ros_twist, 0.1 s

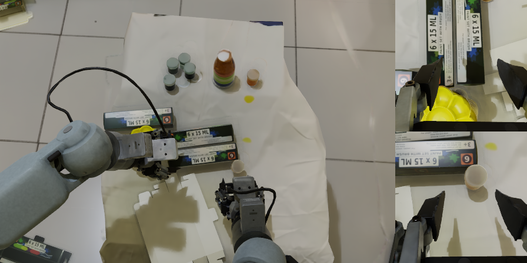R 507 -85 12, 76 12 -64, 15 -99 0, 55. L 548 52 41, 32 -50 -80, -95 -15 -29, 59. Camera 125 -22 1113, 41 3 -91, 7 -100 0

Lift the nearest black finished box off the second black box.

right_twist: {linear: {x: 0.018, y: -0.007, z: -0.010}, angular: {x: 0.00, y: 0.00, z: 0.00}}
right_gripper: {position: 0.054}
left_twist: {linear: {x: 0.008, y: -0.007, z: -0.026}, angular: {x: 0.00, y: 0.00, z: 0.00}}
left_gripper: {position: 0.058}
